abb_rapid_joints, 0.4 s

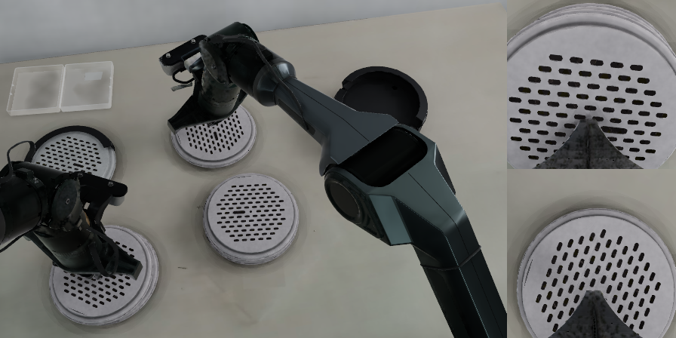R joints 29 142 -123 0 59 0, 498 -34 61, 28 16 -95, 47 -88 -1, 0. L joints -22 106 -56 -3 48 3, 264 159 50, -3 2 -100, -49 -87 0, 0. Camera 7 -28 709, 50 -8 -86, -16 -99 0
T_ROB_R: MoveAbsJ [29.1,142.3,-123.1,-0.2,58.7,0.2], vmax, fine, tool0;
T_ROB_R: g_MoveTo 0.0;
T_ROB_L: MoveAbsJ [-22.0,105.8,-55.9,-3.0,47.7,3.3], vmax, fine, tool0;
T_ROB_L: g_MoveTo 0.0;

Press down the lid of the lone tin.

T_ROB_L: MoveAbsJ [-22.2,104.8,-55.7,-2.7,46.8,3.0], vmax, fine, tool0;
